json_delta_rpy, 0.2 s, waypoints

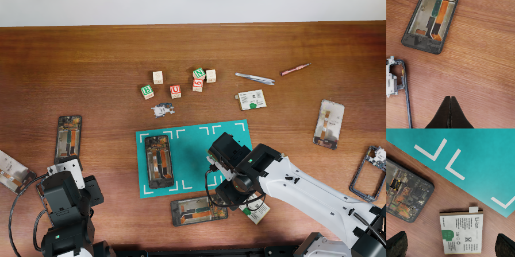R 175 -88 79, -1 1 -100, 62 -78 -1, 73. L 206 316 89, 61 21 -76, 32 -95 -1, 0. Camera 37 46 907, 35 -3 -94, -3 -100 1

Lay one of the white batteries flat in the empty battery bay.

{"right": {"position": {"x": -13.0, "y": -21.1, "z": -2.6}, "rotation": {"roll": -0.4, "pitch": -0.6, "yaw": 3.7}, "grip": 0.81}}
